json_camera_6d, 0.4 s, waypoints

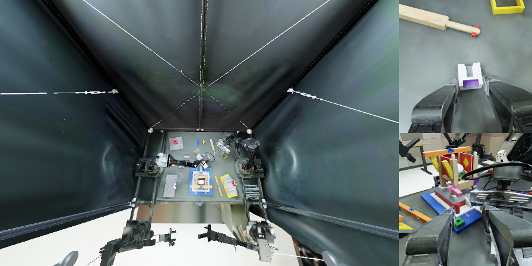R 173 216 1096, -62 70 -36, -78 -58 24, 33. L 83 271 1210, 64 -15 75, 57 75 -34, 29. Camera 1234, 1 -43 -90
{"right": {"position": [0.173, 0.216, 1.096], "rotation": [0.039, -0.429, -0.902, -0.781, -0.576, 0.240], "gripper": 0.033}, "left": {"position": [0.083, 0.271, 1.210], "rotation": [0.509, -0.648, -0.566, 0.574, 0.746, -0.338], "gripper": 0.029}}

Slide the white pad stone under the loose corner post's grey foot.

{"right": {"position": [0.173, 0.216, 1.095], "rotation": [0.039, -0.429, -0.903, -0.781, -0.577, 0.240], "gripper": 0.034}, "left": {"position": [0.047, 0.271, 1.154], "rotation": [0.459, -0.681, -0.570, 0.559, 0.720, -0.411], "gripper": 0.016}}
